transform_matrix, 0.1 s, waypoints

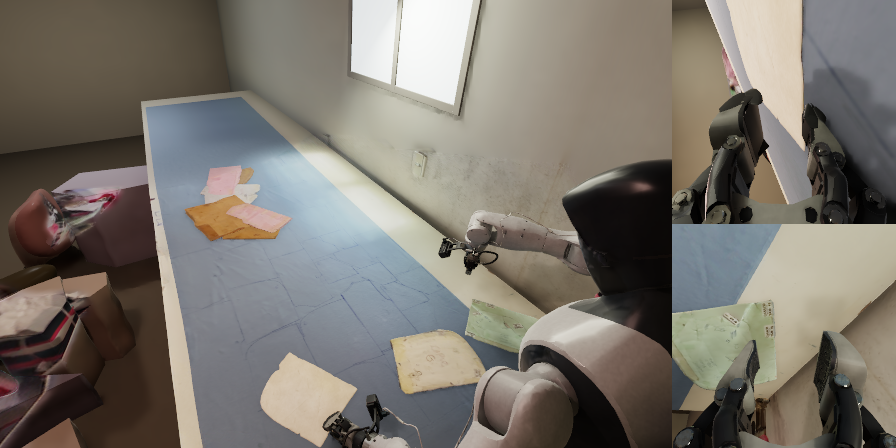R 572 -246 168, 17 -20 -96, 62 -74 26, 51. L 315 469 22, 82 36 -45, -41 -18 -89, 32. Camera -166 680 1077, 76 -35 -55, -42 -91 0
right matrix: 0.764 0.622 0.172 0.572 0.645 -0.737 -0.199 -0.246 0.002 0.263 -0.965 0.168; gripper: 0.051
left matrix: 0.400 -0.410 0.819 0.315 -0.916 -0.185 0.355 0.469 0.005 -0.893 -0.450 0.022; gripper: 0.032

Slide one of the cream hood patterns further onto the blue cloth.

right matrix: 0.765 0.619 0.177 0.572 0.644 -0.738 -0.201 -0.246 0.006 0.268 -0.963 0.168; gripper: 0.050
left matrix: 0.393 -0.412 0.822 0.325 -0.919 -0.181 0.349 0.479 0.005 -0.893 -0.450 0.022; gripper: 0.034
